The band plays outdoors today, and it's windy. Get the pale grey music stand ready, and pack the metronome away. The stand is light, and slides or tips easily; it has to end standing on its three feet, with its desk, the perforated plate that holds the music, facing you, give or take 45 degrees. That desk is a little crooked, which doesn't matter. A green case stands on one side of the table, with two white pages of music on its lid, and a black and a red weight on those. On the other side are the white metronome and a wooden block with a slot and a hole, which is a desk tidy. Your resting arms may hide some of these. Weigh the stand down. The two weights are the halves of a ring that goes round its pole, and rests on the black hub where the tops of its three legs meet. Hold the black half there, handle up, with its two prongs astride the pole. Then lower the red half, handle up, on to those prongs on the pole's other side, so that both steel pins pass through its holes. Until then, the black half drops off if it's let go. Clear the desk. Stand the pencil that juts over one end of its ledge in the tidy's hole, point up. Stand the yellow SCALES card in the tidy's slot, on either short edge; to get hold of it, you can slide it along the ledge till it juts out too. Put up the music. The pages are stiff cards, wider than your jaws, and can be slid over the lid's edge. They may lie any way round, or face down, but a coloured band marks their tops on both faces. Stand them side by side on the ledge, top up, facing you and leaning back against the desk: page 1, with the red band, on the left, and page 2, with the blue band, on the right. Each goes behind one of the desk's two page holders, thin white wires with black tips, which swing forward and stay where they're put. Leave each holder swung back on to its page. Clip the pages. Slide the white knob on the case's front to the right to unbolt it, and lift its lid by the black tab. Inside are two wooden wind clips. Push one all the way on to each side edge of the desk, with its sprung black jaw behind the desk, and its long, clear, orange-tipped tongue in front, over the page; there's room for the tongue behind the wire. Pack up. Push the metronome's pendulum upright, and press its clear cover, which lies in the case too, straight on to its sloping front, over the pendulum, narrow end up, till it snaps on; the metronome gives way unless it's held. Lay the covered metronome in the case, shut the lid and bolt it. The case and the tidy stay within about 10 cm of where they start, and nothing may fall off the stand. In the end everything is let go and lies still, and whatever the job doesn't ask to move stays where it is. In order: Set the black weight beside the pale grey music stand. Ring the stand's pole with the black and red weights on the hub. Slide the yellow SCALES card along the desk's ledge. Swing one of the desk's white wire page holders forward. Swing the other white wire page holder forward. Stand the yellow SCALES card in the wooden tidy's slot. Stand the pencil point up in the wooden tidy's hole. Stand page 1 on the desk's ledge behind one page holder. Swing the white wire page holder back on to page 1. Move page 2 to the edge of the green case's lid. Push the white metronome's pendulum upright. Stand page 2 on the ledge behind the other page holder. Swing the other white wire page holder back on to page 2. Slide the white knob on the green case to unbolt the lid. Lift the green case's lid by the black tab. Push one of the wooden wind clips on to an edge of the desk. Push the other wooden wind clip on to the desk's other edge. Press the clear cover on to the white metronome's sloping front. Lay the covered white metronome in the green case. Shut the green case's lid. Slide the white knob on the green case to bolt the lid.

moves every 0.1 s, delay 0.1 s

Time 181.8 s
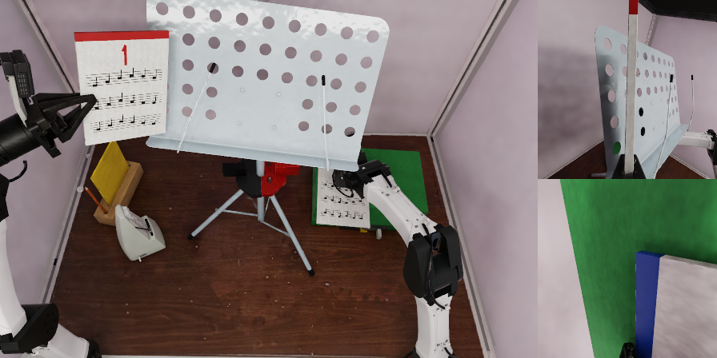C558 R557744416506574568492568427000 L433622363582491557555479419004

R499515492494499499500 L505498490501504501496
R499515492494499499500 L504502493500504500496
R499515492494499499500 L504503495499504500496
R499515492494498499500 L504503495499504500496
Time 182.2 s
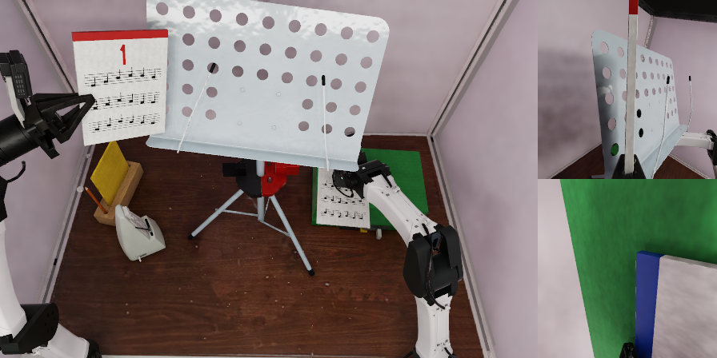C558 R557744416506574567492568427000 L433621362582491557555480419004

R499515492494498499500 L505499491501504501496
R499515492494499499500 L505498491501504501496
R499515492494499499500 L505498491501504501496
R499515492494499499500 L504499492501504500496
